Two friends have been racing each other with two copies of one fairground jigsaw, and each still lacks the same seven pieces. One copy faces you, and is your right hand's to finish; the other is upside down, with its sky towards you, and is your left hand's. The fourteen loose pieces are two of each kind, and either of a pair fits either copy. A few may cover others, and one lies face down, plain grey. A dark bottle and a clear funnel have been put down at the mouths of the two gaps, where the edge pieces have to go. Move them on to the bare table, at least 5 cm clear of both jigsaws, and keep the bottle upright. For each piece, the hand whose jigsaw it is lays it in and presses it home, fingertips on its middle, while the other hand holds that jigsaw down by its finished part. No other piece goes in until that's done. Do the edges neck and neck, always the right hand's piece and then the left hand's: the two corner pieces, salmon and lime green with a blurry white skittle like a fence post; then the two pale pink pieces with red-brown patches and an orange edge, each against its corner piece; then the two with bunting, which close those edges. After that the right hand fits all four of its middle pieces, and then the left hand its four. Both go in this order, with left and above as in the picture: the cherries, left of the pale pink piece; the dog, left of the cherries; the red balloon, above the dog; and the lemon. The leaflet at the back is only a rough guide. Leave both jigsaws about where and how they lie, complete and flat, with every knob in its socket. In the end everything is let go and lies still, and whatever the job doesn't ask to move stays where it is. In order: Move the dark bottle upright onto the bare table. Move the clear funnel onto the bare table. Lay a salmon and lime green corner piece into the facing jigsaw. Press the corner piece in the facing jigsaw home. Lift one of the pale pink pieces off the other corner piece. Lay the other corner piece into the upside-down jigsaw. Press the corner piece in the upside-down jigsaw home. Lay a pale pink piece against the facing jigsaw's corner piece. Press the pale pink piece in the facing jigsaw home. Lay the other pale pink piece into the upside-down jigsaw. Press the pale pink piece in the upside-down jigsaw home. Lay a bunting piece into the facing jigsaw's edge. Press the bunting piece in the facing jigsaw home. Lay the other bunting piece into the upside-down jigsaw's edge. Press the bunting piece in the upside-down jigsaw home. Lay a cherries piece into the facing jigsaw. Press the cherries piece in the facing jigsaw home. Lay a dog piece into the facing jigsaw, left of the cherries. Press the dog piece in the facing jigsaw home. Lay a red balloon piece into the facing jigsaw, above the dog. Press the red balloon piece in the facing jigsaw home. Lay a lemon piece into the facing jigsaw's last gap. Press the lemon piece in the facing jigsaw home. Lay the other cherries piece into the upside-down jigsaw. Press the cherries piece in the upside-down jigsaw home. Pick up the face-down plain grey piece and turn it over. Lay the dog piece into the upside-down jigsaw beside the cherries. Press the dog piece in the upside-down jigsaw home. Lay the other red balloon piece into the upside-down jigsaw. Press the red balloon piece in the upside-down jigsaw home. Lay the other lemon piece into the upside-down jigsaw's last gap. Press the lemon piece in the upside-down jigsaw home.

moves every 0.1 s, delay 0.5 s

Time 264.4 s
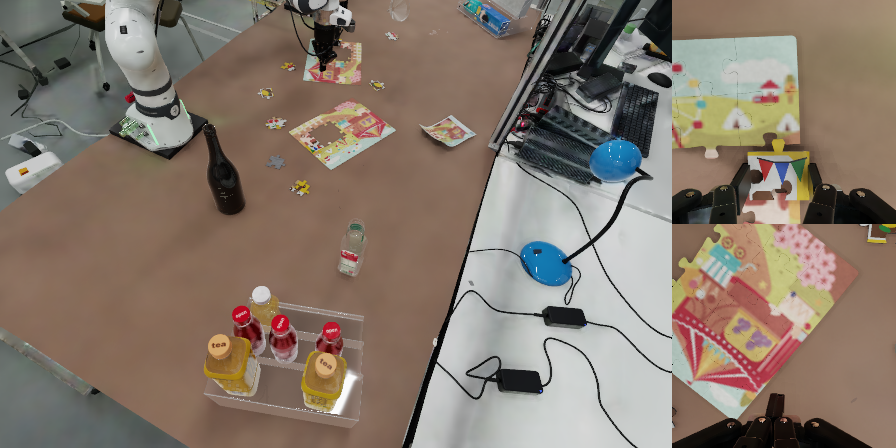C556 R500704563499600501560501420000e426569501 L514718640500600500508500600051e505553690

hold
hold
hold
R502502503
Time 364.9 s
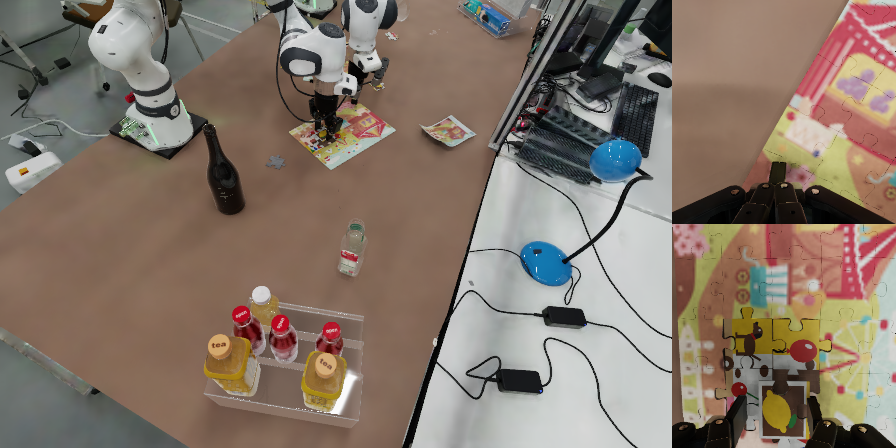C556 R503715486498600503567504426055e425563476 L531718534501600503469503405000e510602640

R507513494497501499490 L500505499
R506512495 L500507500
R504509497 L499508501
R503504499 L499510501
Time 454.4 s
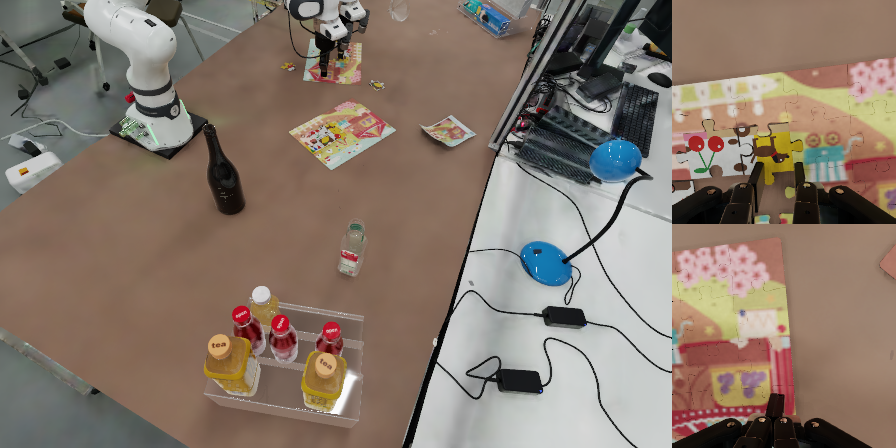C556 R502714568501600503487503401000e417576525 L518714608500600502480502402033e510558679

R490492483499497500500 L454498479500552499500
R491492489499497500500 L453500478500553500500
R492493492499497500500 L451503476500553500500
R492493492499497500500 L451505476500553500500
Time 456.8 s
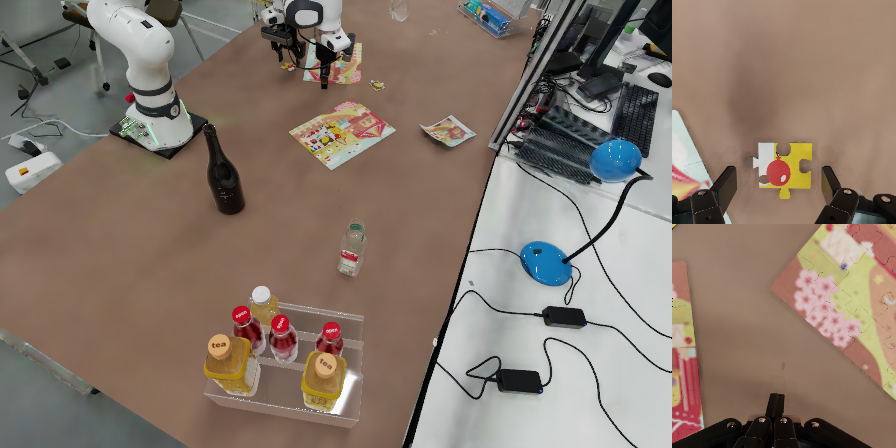C556 R503710544500600502490501401000e417568514 L466718590502600501408501540074e505569662

R502500501
hold
hold
hold
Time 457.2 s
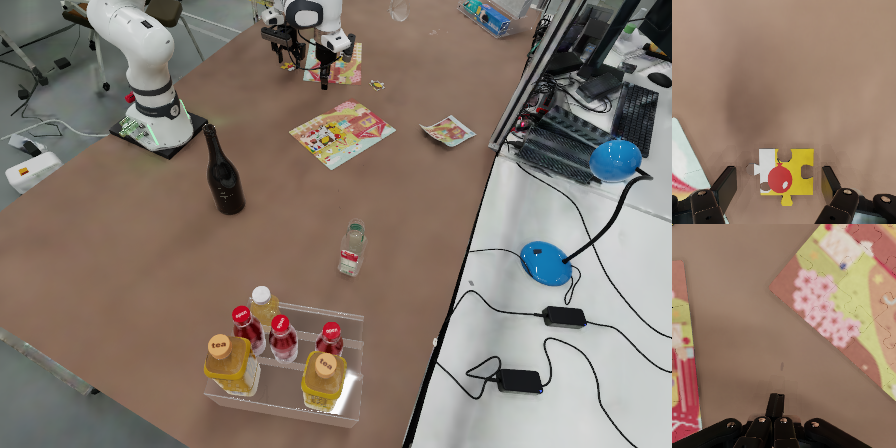C556 R503711544500600501490501401000e417568515 L466718589501600499409501542074e505569661

hold
L500501500
L500502500
L500504499
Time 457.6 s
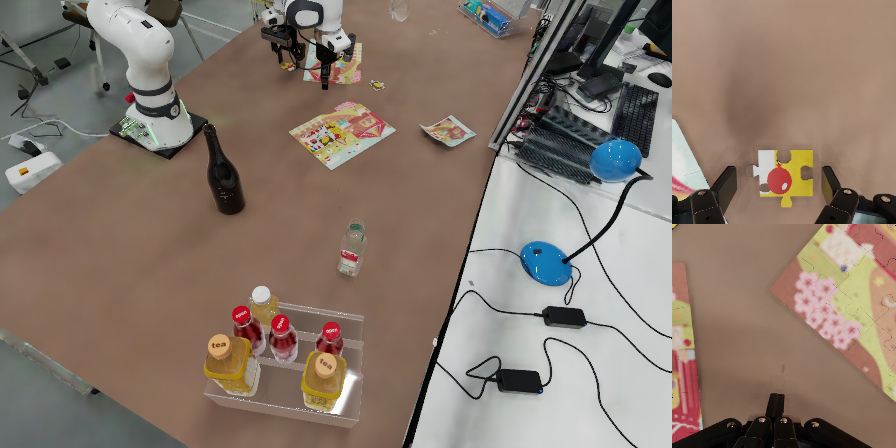C556 R503711544500600501490501401000e417569515 L466718589500600499409501542074e505570661

L499505499
L499506499
L498507499
L498506499
L498505499
L499503499
L499502499
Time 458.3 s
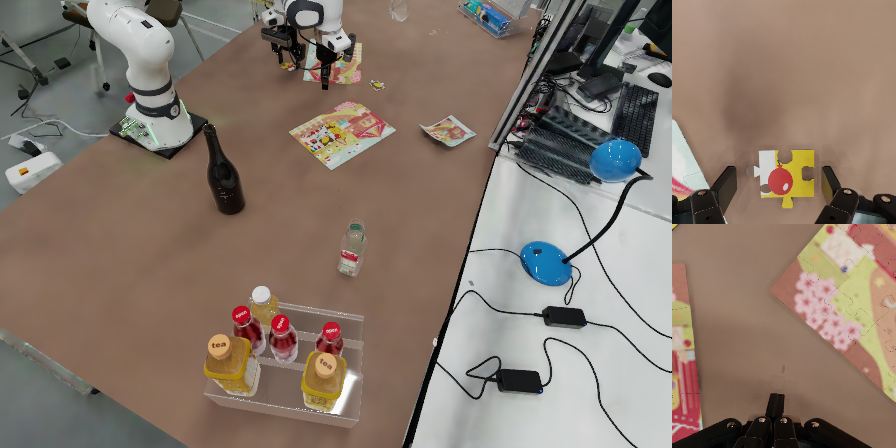C556 R503711544500600501490501401000e417569515 L466719589501600499410501543074e505570661

hold
hold
L499501500500498500495
L499501500500498500495
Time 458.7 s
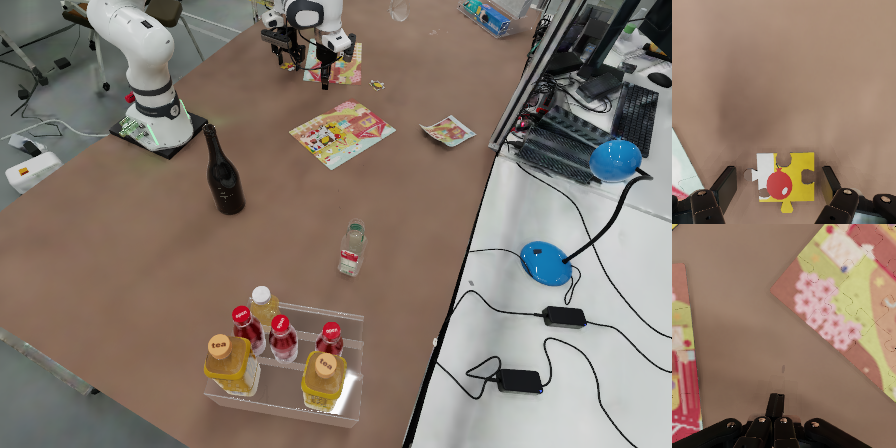C556 R503711544500600501490501401000e417569515 L466720589501600499410501543074e505571660

hold
hold
L500500500500499500496
hold
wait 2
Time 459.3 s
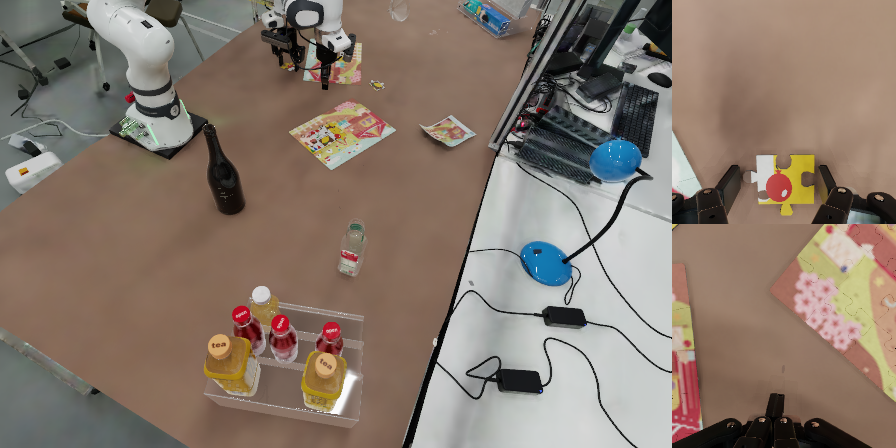C556 R503711544500600501490501401000e417569515 L465721589501600499409501542069e505571659

L500501502501500500495
L500500502501500500495
L500501502501500500488
L500502503501501500492
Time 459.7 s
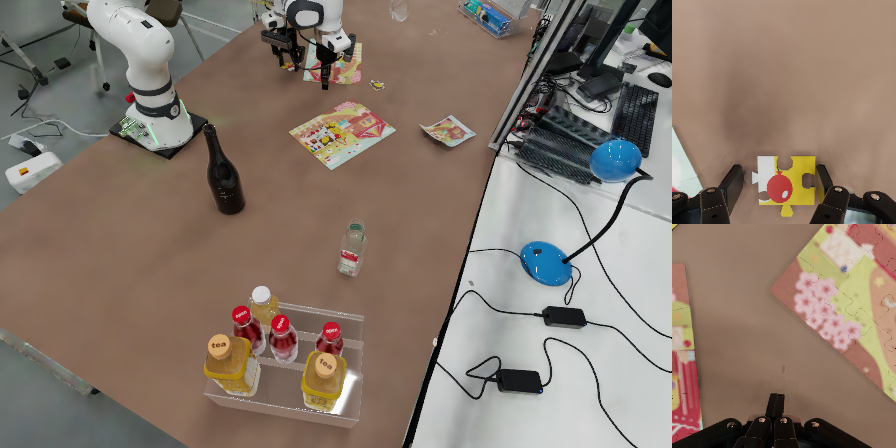C556 R503711544500600501490501401000e417569515 L466721589501600499409501541065e505571659

L500502503501500500492
L500502503501500500492
L500502503
L500502503
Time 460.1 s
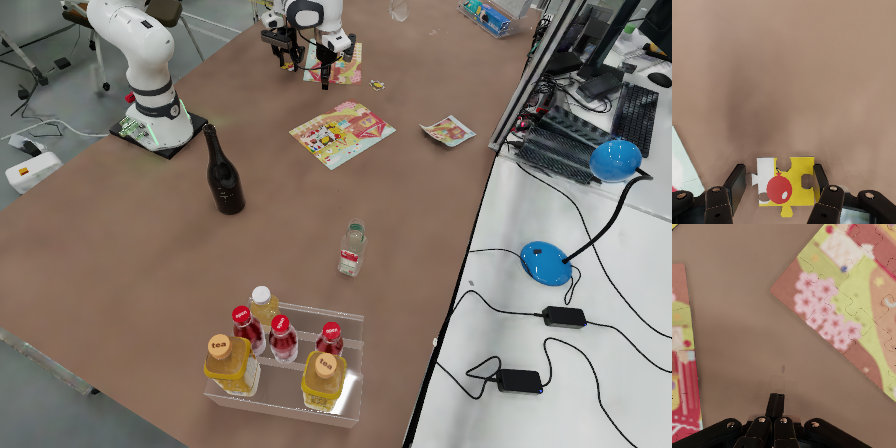C556 R503711544500600501490501401000e417569515 L465720588501600499409501541060e505571659

L500502503
L500502503
L500502503
L500502503
L500502503
L500502503
L500499503
L500497503
L500492503501499500490
L500486503501498500490
L504477505501488500490
L509468507501478500490
L524464514501466499490
L538464523501459498490
L549470531502454497490
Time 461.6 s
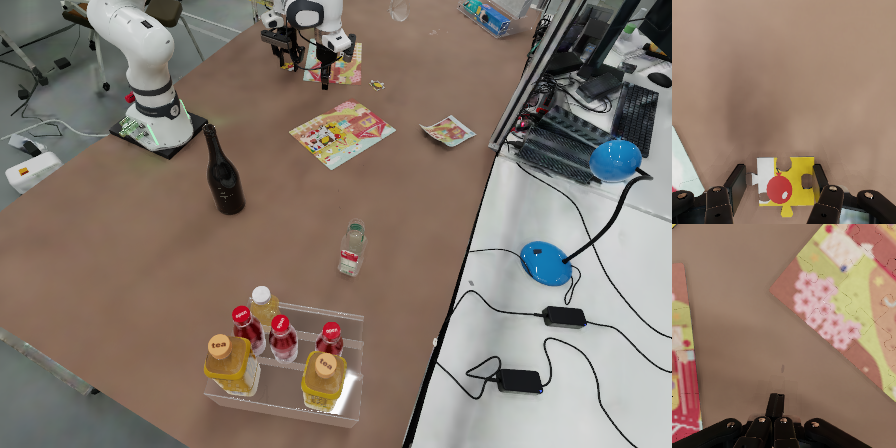C556 R503711544500600501489501401000e417569515 L465720588501600499409501541059e505571660

L554475536502452497490
L555481537501450498490
L554485537500450498490
R497500505500499500500 L552488536499450498490
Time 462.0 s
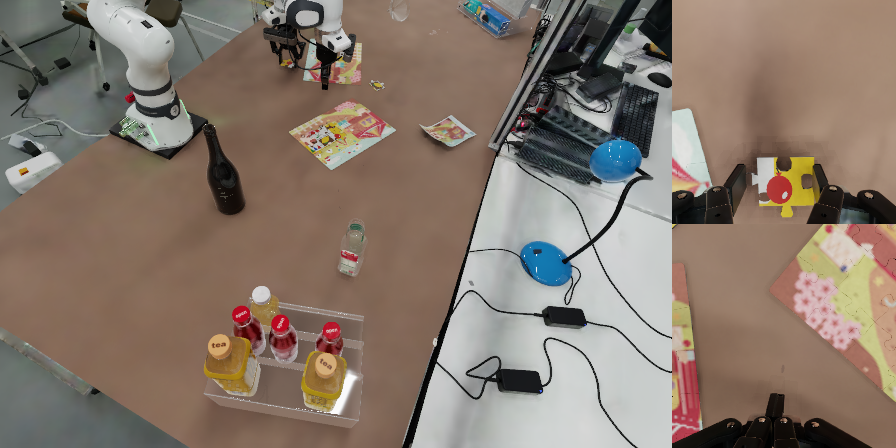C556 R503711544500600501489501401000e417569515 L466715587498600499402499519059e504568663

R496500510500497500500 L551490535499450498490
R490500525500493500500 L550491534499449499490
R486500537500490500500 L549491532499449499490
R480501553499484499500 L548494531499450499490
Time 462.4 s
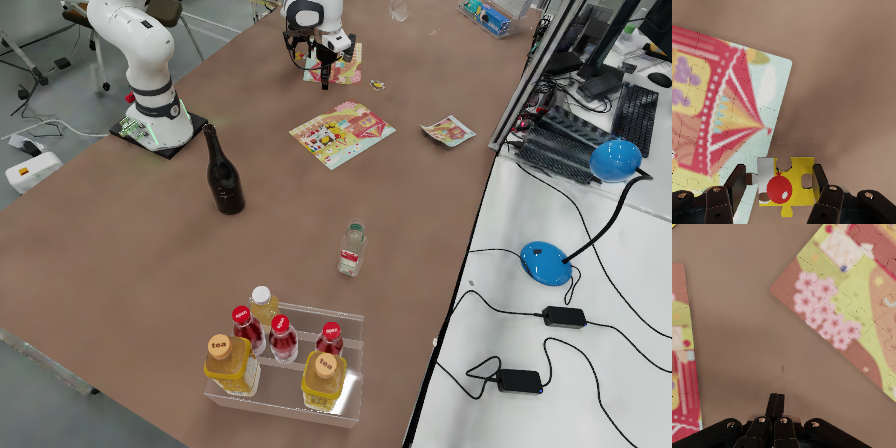C556 R503711544500600501489501401000e417569515 L480711594500600501405500470059e504561672

R476502562498480499500 L548496531498450499490
R477505560498480499500 L541501528498455499490
R481508553497481499500 L535506525498460499490
R490512533497486498500 L521509518499473499490
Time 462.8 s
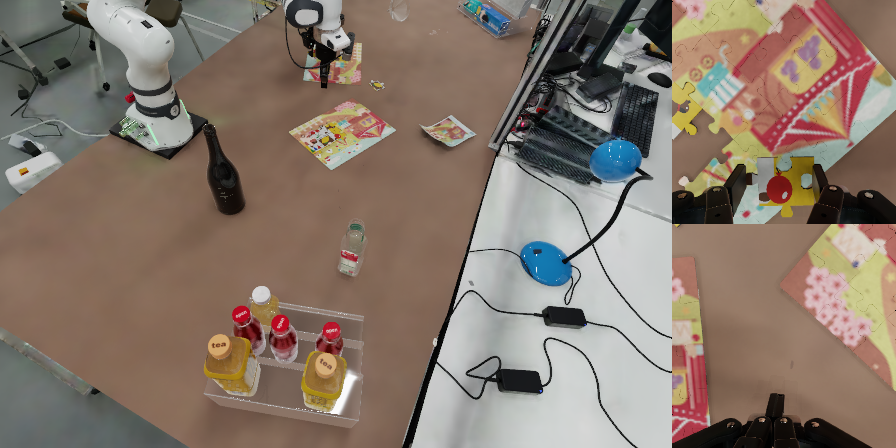C556 R502711548499600502492502400000e416569516 L495711603500600502432502427059e504558678

R498515518497491498500 L511510512499484499490
R503517505497494498500 L503510506499493499490
R506517499497496498500 L500510503499497500490
R506515498497496498500 L499509502
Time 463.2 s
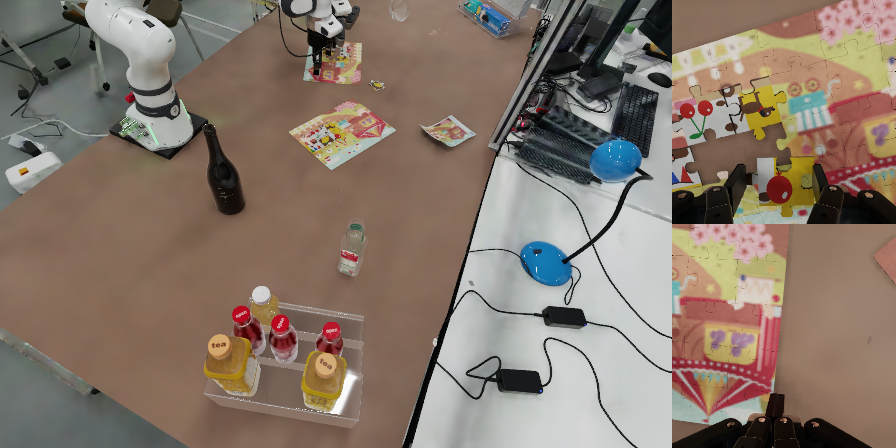C556 R493710567498600504507504400000e414569519 L509712610500600502475502403059e505556681

R506513499498496498500 L499507501
R506512499498496498500 L500505500
R506512500498497498500 L500504500
R506512500499497498500 L500502499
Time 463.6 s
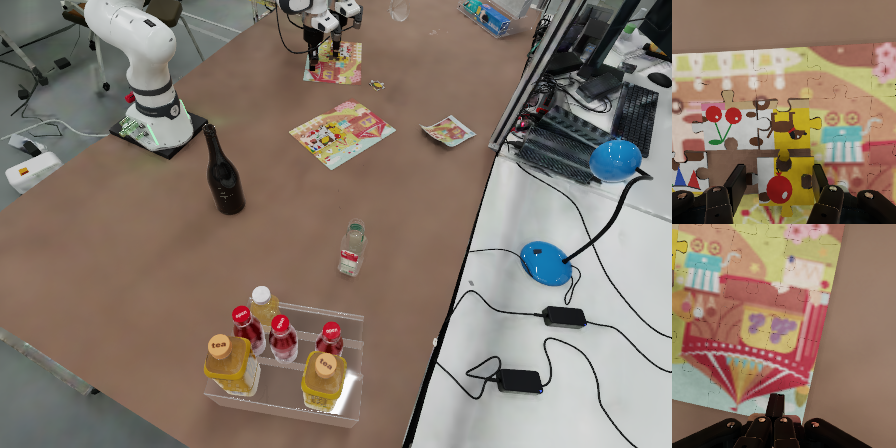C556 R490712574498600503514503401000e413572522 L513715613501600502492502400059e507557681

R505512500499497497500 L500502499
R505511500499497497500
R506510500499497497500
R506509500499497497500 L501499498
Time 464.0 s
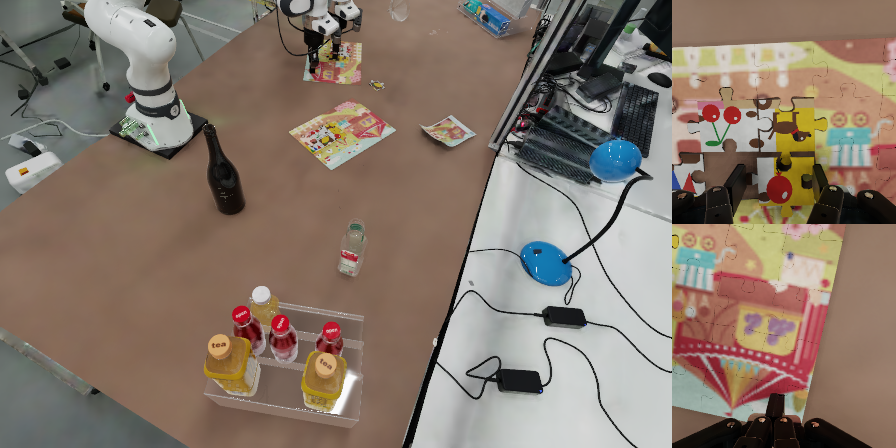C556 R490714574497600502515502401000e414573524 L513718614500600502493502400059e508558679

R506508500500497497500 L501499498
R506508500500497497500 L501499498
R506509500500497497500
R505508499499498498500
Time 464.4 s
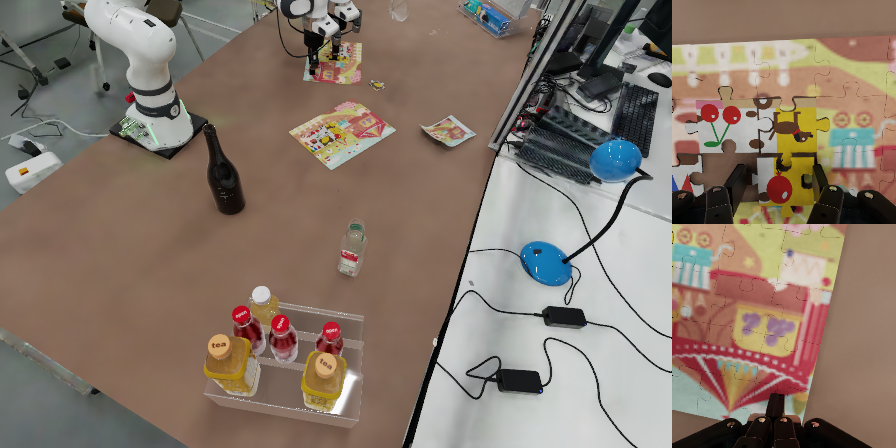C556 R490716574497600501515502401000e415574524 L513719614500600502493502400059e508559678

R503507499
R503505500
R503503500
R502503500
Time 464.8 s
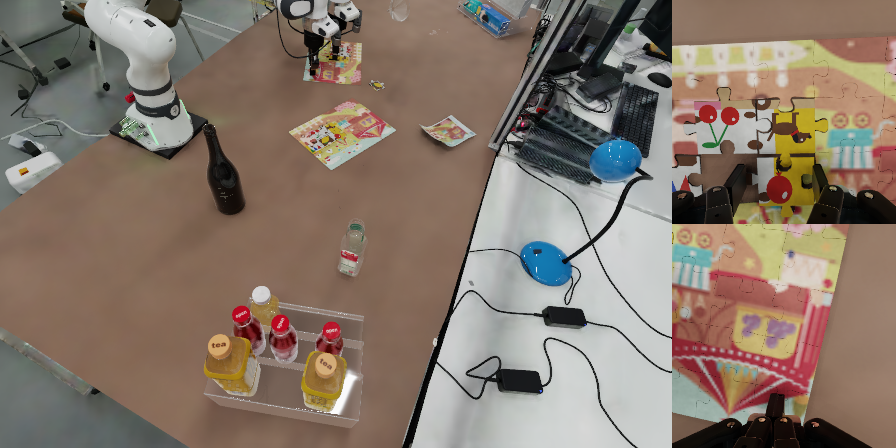C556 R491717574498600502516502401000e415574525 L513719613500600501493501400059e509559678

R502503500
R501503499
R501503499
R501504499
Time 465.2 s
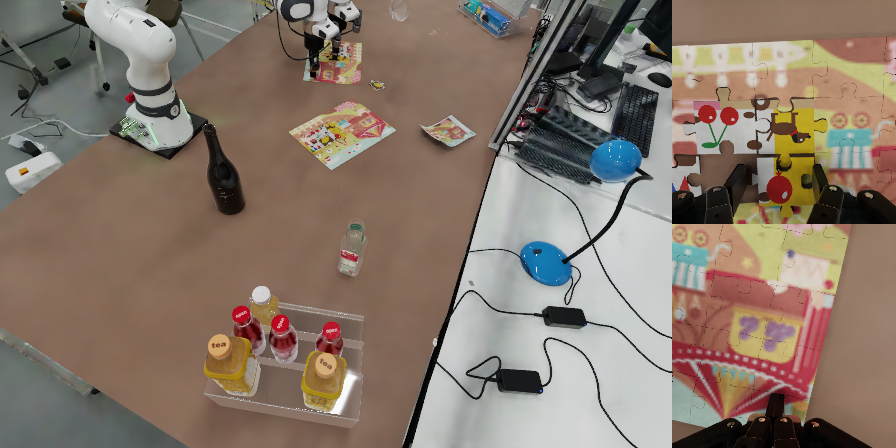C556 R491719574499600501516501401000e416575525 L513719613500600501493501400059e509559678

R500506498
R500507498
R499509497
R499510497
R498512496
R498512496
R498511496
R498511496
R498511496
R498511496
R498511496
R498511496
R498511496
R498511496
R498511496 L500501500
R498511496
R498511496
R498511496
R498511496
R498511496
R498511496
R498511496
R498511496
R498511496 L500501500500500500514
R498511496
R498511496
R498511496 L500501500500500500494
R498511496 L500501499500500500487
R498511496 L500500499500500500489
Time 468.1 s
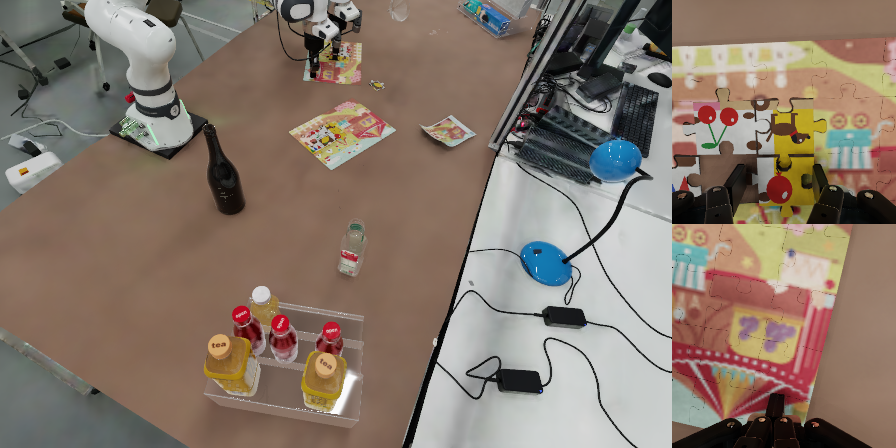C556 R491719574499600501516501401000e416576525 L513719613501600501493501400059e508559678

R498511496
R498511496
R498511496
R498511496
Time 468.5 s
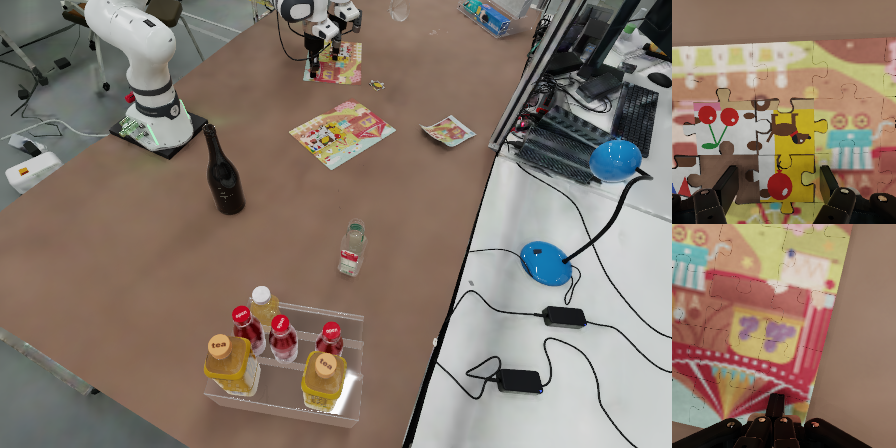C556 R491719574499600501516501401000e416576525 L513719613501600501493501400066e509559677

R498511496 L500497500500500500505
R498511496 L500493500500500500505
R498511496 L495490499500500500460
R498511496 L491488499500500501460
R498511496 L491489500501500501460
R498511496 L494491502501500500460
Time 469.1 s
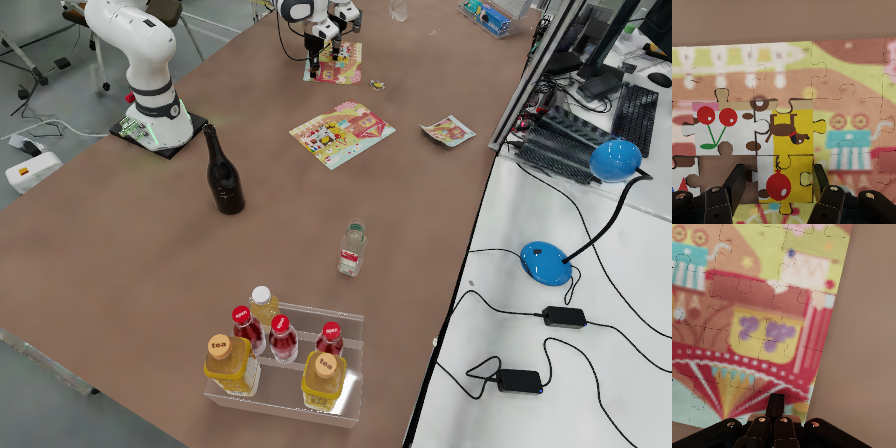C556 R491719574499600501516501401000e416576525 L513719613501600501493501400061e509559677

R498511496 L498494504501500500460
R498511496 L500495505501500500465
R498511496 L500497505501500500475
R498511496 L500498505501500500484
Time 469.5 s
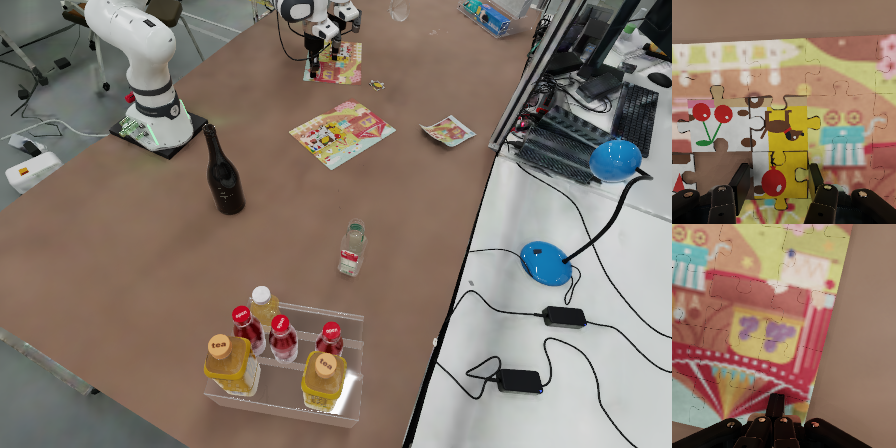C556 R491719574499600501516501401000e416576525 L512719612500600500493500400049e508559677

R498511496 L500499505501500500494
R498511496 L500499505
R498511496 L500500505
R498511496 L500501505
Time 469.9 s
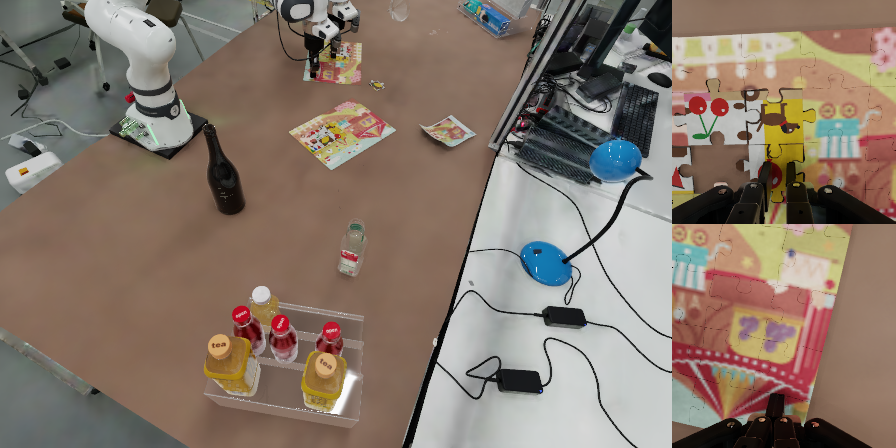C556 R491719574499600501516501401000e416576525 L511718611500600500493500400011e508559678

R498511496 L500502505
R498511496 L500502505
R498511496 L500503505
R498511496 L500503505
R498511496 L500504506
R498511496 L499505507
R498511496 L499507508
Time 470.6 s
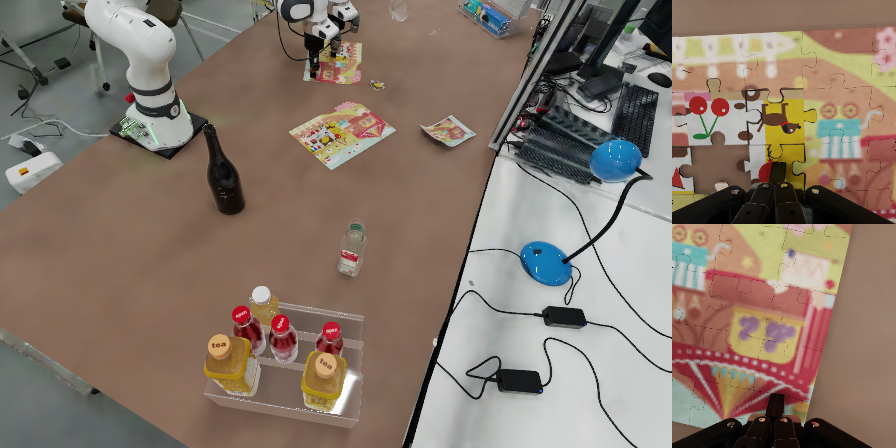C556 R491719574499600501516501401000e416576525 L511718612500600500493500400000e508559677

R498511496 L499509509
R498511496 L499509509
R498511496 L499509509
R498511496 L499509509
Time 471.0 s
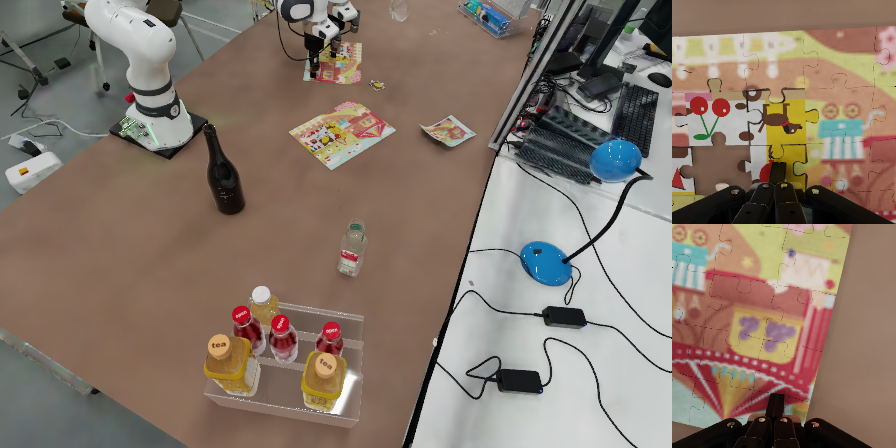C556 R491719574499600501516501401000e416576525 L511719612500600501493501400000e508559677

R498511496 L499509509
R498511496 L499509509
R498511496 L499509509
R498511496 L499509509
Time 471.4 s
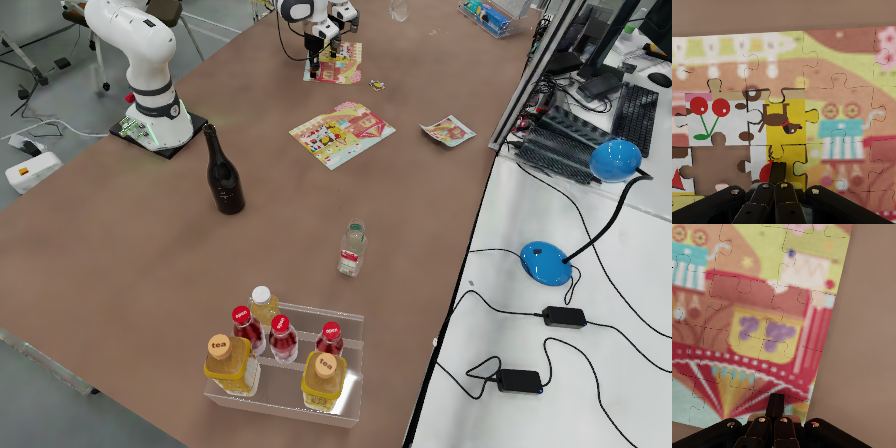C556 R491719574499600501516501401000e416576525 L511719612501600501492501400000e508559677

R498511496 L499509509
R498511496 L499502505
R498511496 L499495500
R498511496 L499490500501499501540
R498511496 L499485501501499501540
R498511496 L509474502501496501540
R498511496 L519464504501493501540
R498511496 L543465504501489500540
R498511496 L561470504501486500540
R498511496 L570480493502485500540
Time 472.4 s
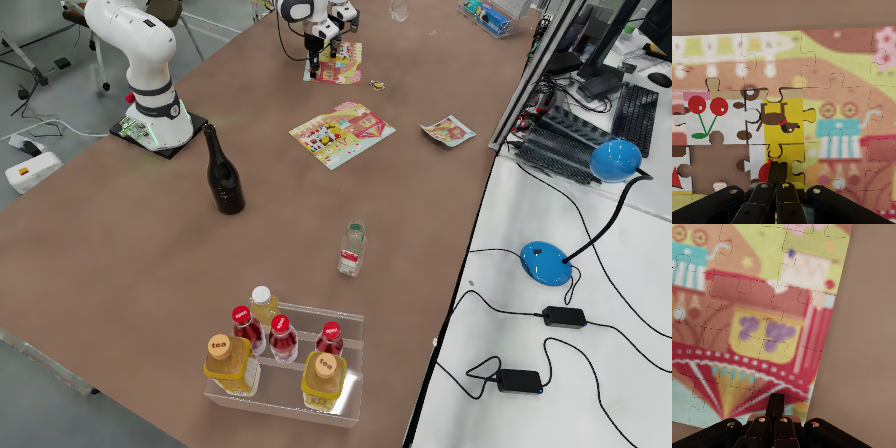C556 R491719574499600501516501401000e416576525 L511718611501600500493500400006e507559678

R498511496 L571489483502484501531
R498511496 L560495464502483502522
R498511496 L549500448502483503513
R498511496 L537505435502482503500
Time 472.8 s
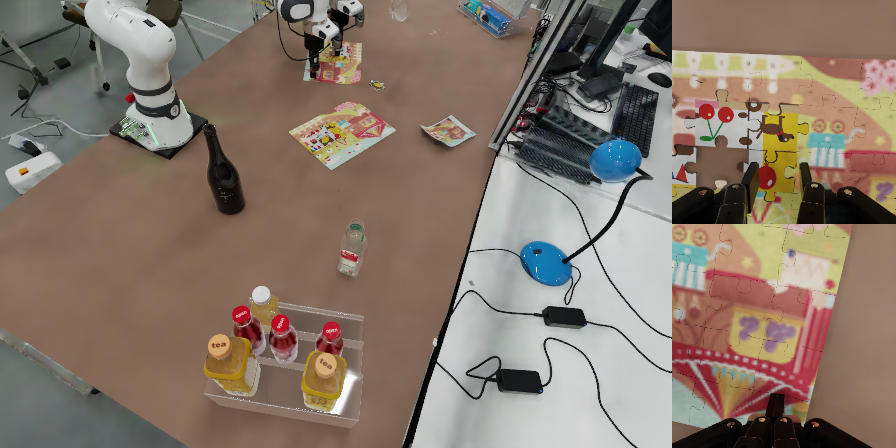C556 R491719574499600501516501401000e416576525 L517712609500600500503500400042e507557682

R498511496 L530508428502481503500
R498511496 L525511425502480503500
R498511496 L523514424502480503500
R498511496 L519521434502483503500
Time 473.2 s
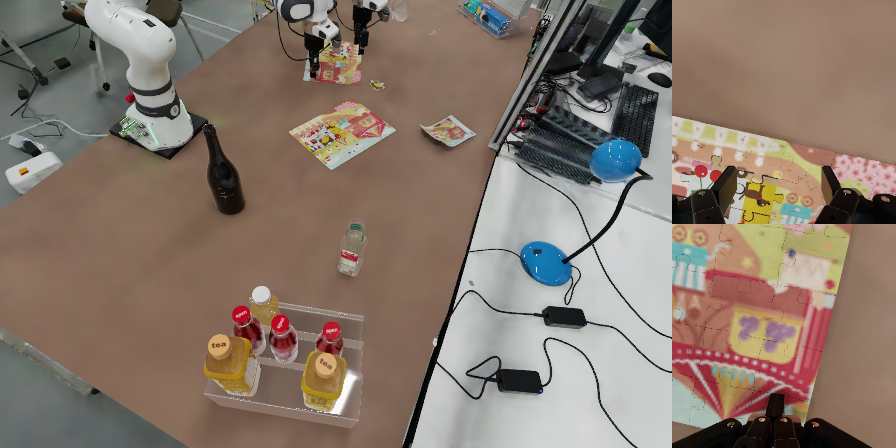C556 R491719574499600501516501401000e416576525 L538706603502600499520499402076e511558682

R498511496 L516528445502485503500
R498511496 L510529465502490503500
R498511496 L505527480502494503500
R498511496 L502520491502496503500
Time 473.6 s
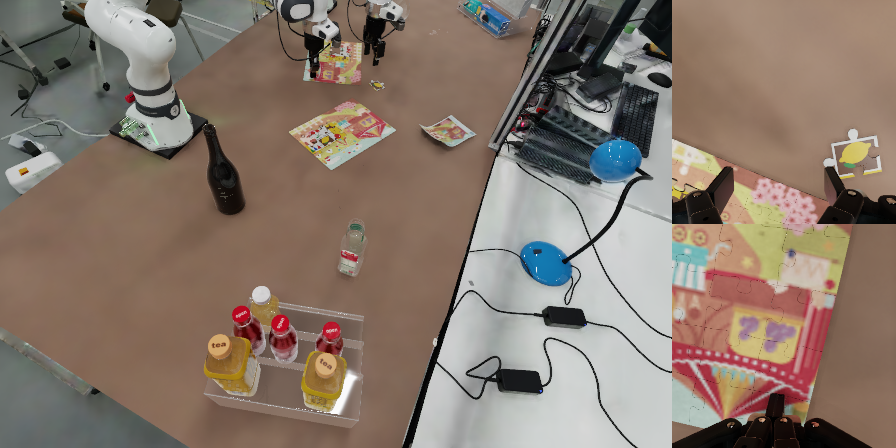C556 R491719574499600501516501401000e416576525 L549707583502600499539498408078e518566671

R498511496 L501513497502498503500
R498511496 L500507498501498502500
R498511496 L499504499
R498511496 L498502500
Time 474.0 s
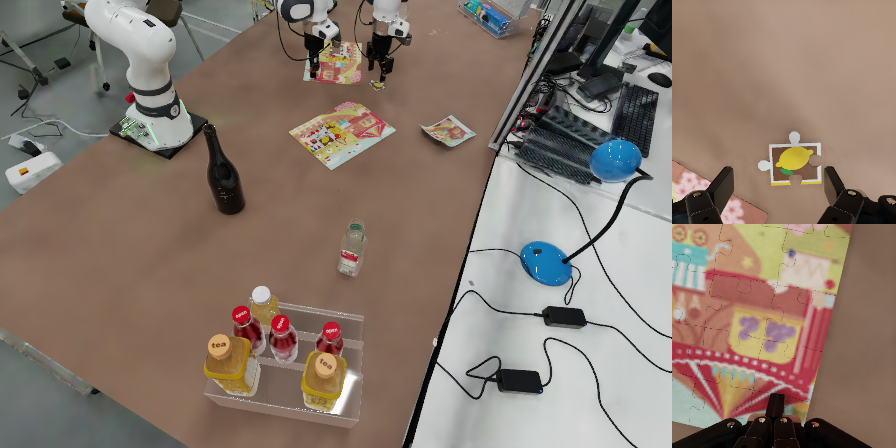C556 R491719574499600501516501401000e416576525 L553713568502600500550499414078e522576660

R498511496
R498511496
R498511496
R498511496
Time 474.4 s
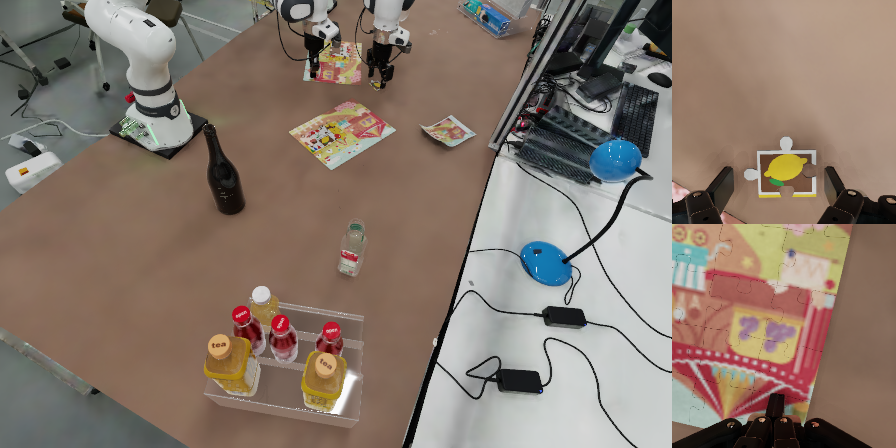C556 R491719574499600501516501401000e416576525 L554718567501600501552500414078e523581657

R498511496
R498511496
R498511496
R498511496
R498511496 L500501501
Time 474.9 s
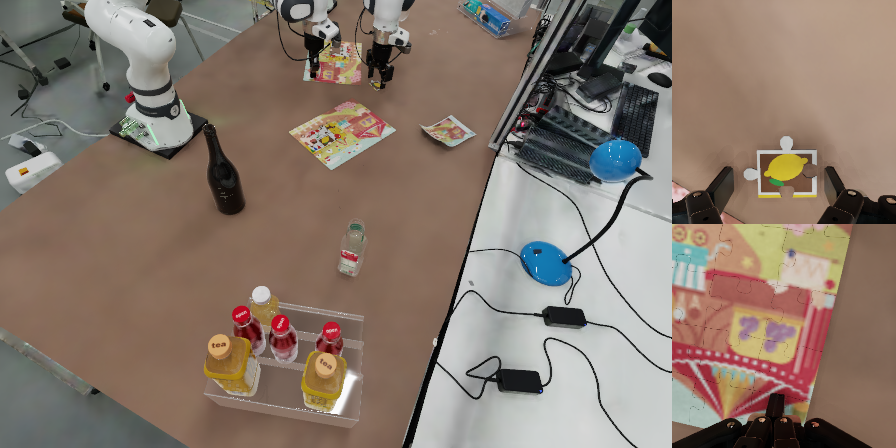C556 R491719574499600501516501401000e416576525 L554719567501600501552500415078e523581657

R498511496 L500502500
R498511496 L501504500
R498511496 L501505500
R498511496 L500505499
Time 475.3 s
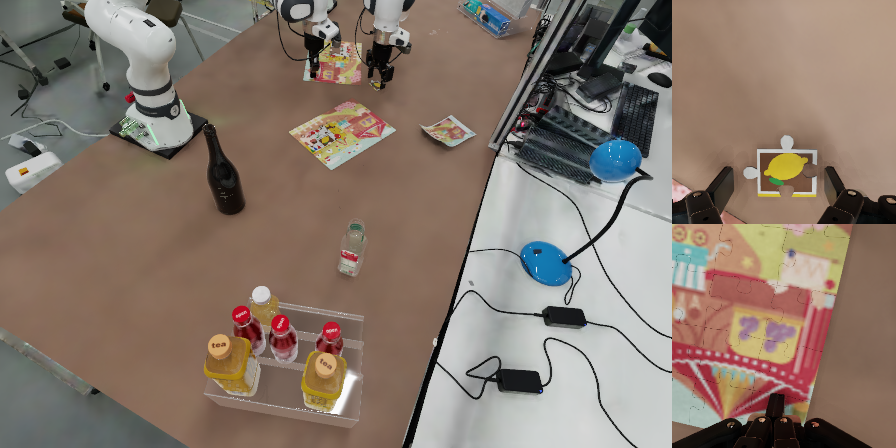C556 R491719574499600501516501401000e416576525 L554719567500600501554501416078e523581656

R498511496 L500505499
R498511496 L500504499
R498511496 L501503499
R498511496 L501501499
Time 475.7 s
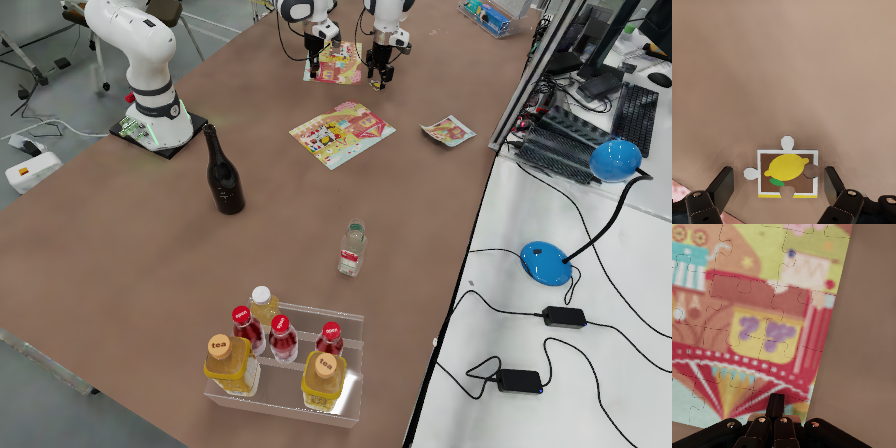C556 R491719574499600501516501401000e416576525 L554719567500600501553501415078e523582656

R498511496
R498511496
R498511496
R498511496
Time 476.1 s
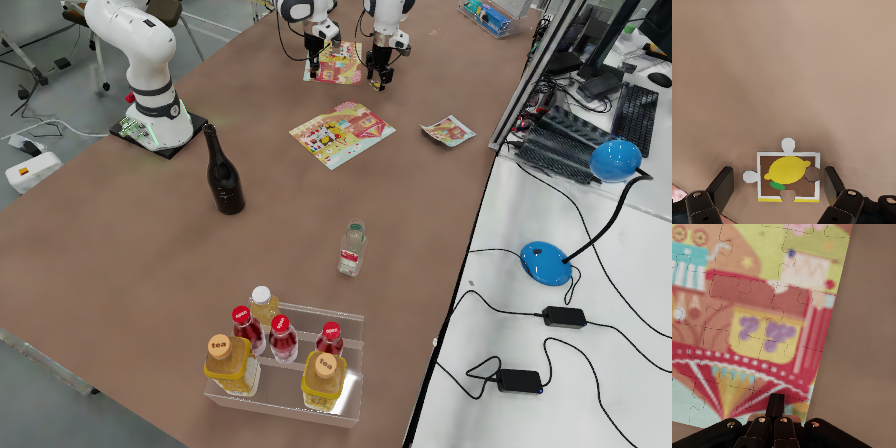C556 R491719574499600501516501401000e416576525 L554721567500600502553502415078e523582656

R498511496
R498511496
R498511496
R498511496 L500500499500500500495
R498511496 L500500499500501500495
R498511496
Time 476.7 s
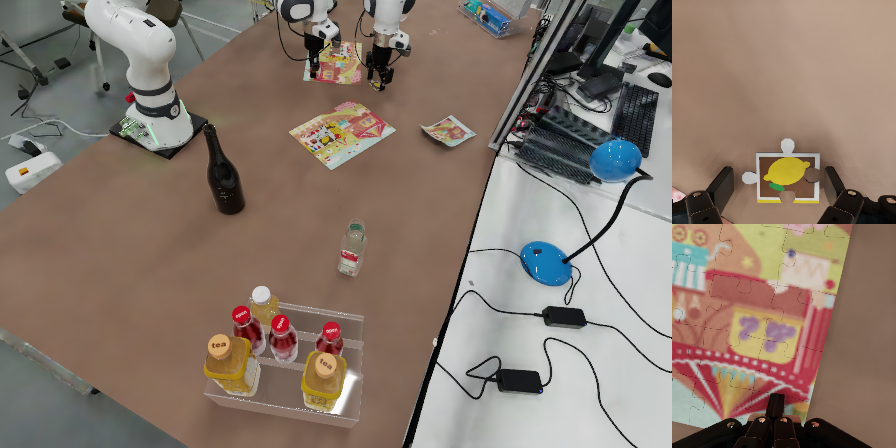C556 R491719574499600501516501401000e416576525 L554721567500600502553502415078e523583655

R498511496
R498511496 L500501499500500500495
R498511496 L500501499500500500495
R498511496
R498511496
R498511496 L500501500500500500496
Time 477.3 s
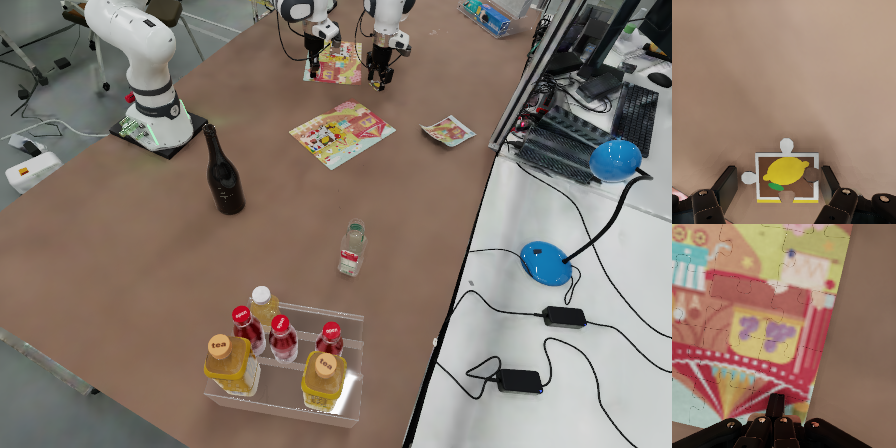C556 R491719574499600501516501401000e416576525 L554721567500600502552502415073e523583655

R498511496
R498511496 L500501500500500501488
R498511496 L499501502500500501491
R498511496 L499501502500500501492
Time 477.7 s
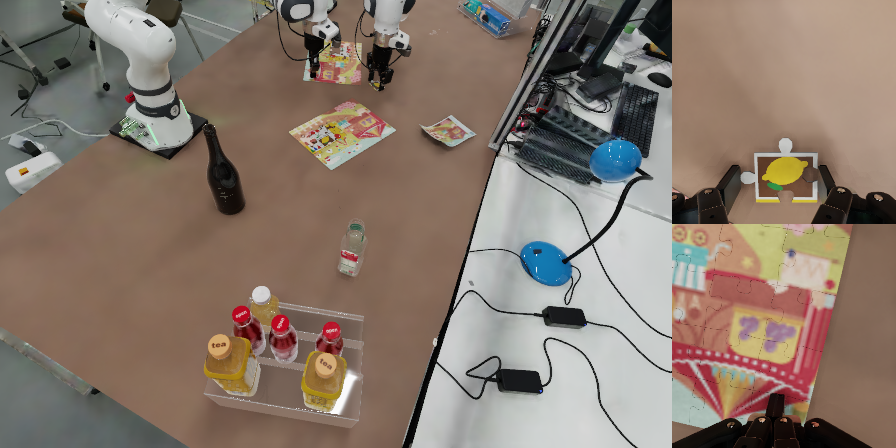C556 R491719574499600501516501401000e416576525 L554721567500600502552501415068e523583655

R498511496 L499502502500500501492
R498511496 L499501502
R498511496 L499501502
R498511496 L499501502
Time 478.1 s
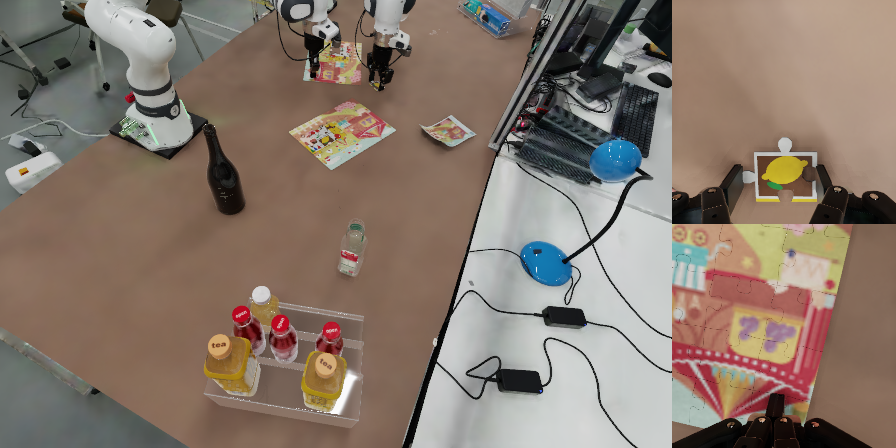C556 R491719574499600501516501401000e416576525 L554720566500600501552501415064e523583655

R498511496 L499501502
R498511496 L499501502
R498511496 L499502502
R498511496 L499502502
R498511496 L499501502
R498511496 L499499502
R498511496 L499497502
